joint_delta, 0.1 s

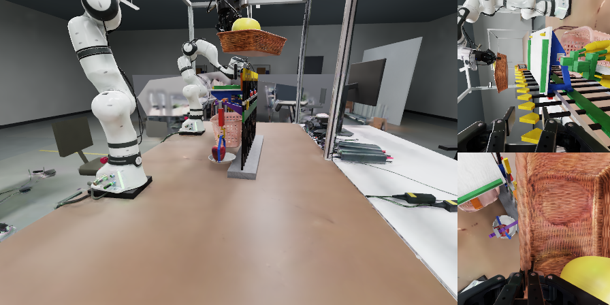R joints 16 -13 13 -88 -5 81 -32, 419 -302 613, 17 -7 -98, 86 -48 18, 5. L joints -22 -25 32 -138 -65 98 -155, 434 380 498, 11 -97 -21, -2 21 -98, 43. Camera 556 -1301 454, -14 94 -32, 99 14 0

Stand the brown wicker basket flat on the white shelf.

R514522527552490458525495 L520504484500494492503501
